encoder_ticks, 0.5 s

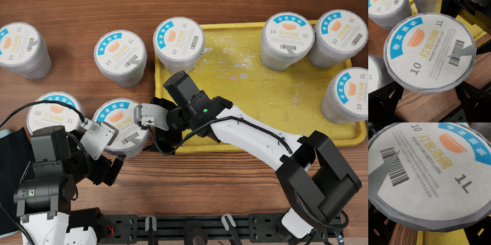R joints 43 103 63 -15 -37 -37, 242 114 117, -8 76 -65, 100 5 -5, 94. L joints 6 40 34 -54 22 35, 191 209 151, 52 -31 -79, -55 -83 -3, 94. Camera 19 16 897, 30 1 -95, -1 -100 -1
2541,3219,2765,1874,1624,1630,94,2112,2504,2439,1438,2298,2442,94

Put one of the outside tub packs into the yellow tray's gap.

2543,3183,2797,1870,1571,1610,94,2111,2513,2466,1442,2317,2446,93
